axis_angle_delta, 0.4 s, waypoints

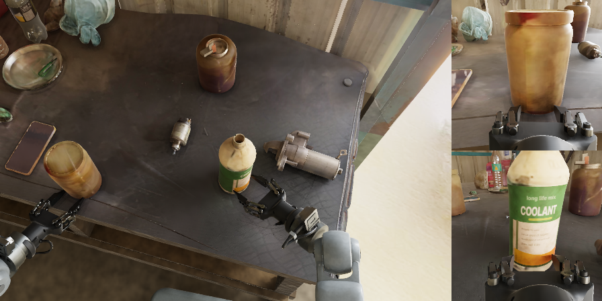R 518 -8 32, 53 77 -35, 83 -56 0, 65. L 407 439 14, 90 -21 -39, -23 -97 1, 56. Camera 118 -34 1008, 45 8 -89, 19 -98 0

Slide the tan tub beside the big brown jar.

right position: 0.0 0.0 0.0; rotation: -0.81 0.54 -0.21 0.1; gripper: 6.4
left position: 2.4 -0.5 0.5; rotation: 0.06 -0.42 -0.91 1.2; gripper: 5.6
